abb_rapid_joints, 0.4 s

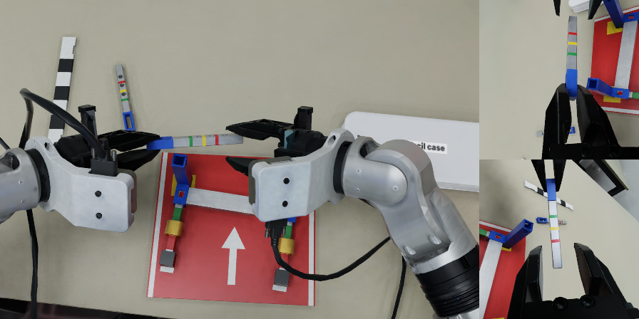R joints -58 -47 41 2 15 -5 51, 307 24 159, 15 89 -43, 75 18 63, 29. L joints -41 92 -46 -33 -34 4 -13, 288 113 155, 60 -62 -51, -74 -19 -64, 10. Camera 99 -29 689, 34 8 -94, 23 -97 0
T_ROB_R: MoveAbsJ [-57.7,-46.9,40.9,2.5,15.2,-5.2,50.9], vmax, fine, tool0;
T_ROB_R: g_MoveTo 29.1;
T_ROB_L: MoveAbsJ [-40.7,91.8,-46.4,-32.5,-33.5,3.9,-13.2], vmax, fine, tool0;
T_ROB_L: g_MoveTo 9.7;

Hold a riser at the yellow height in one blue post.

T_ROB_R: g_MoveTo 29.4;
T_ROB_L: MoveAbsJ [-40.7,92.5,-45.9,-33.5,-34.0,4.2,-12.6], vmax, fine, tool0;
T_ROB_L: g_MoveTo 0.0;
